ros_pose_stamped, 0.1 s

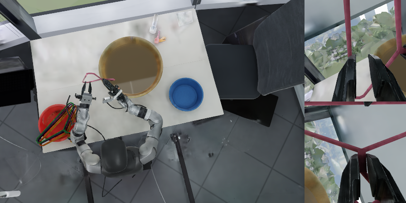R 428 16 308, 77 53 36, -20 -33 92, 11. L 416 96 344, 96 -27 4, -24 -89 -39, 16. Camera 25 -171 1478, 20 -4 -98, -20 -98 0
right_pose: {position: {x: 0.4283, y: 0.0159, z: 0.3084}, orientation: {x: 0.303, y: 0.478, z: 0.758, w: 0.325}}
right_gripper: {position: 0.0106}
left_pose: {position: {x: 0.4161, y: 0.0960, z: 0.3436}, orientation: {x: -0.652, y: 0.230, z: -0.721, w: 0.044}}
left_gripper: {position: 0.0158}

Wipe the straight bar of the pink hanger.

right_pose: {position: {x: 0.4301, y: 0.0112, z: 0.3203}, orientation: {x: 0.299, y: 0.464, z: 0.764, w: 0.336}}
right_gripper: {position: 0.0000}
left_pose: {position: {x: 0.4147, y: 0.0917, z: 0.3463}, orientation: {x: -0.646, y: 0.230, z: -0.727, w: 0.044}}
left_gripper: {position: 0.0171}
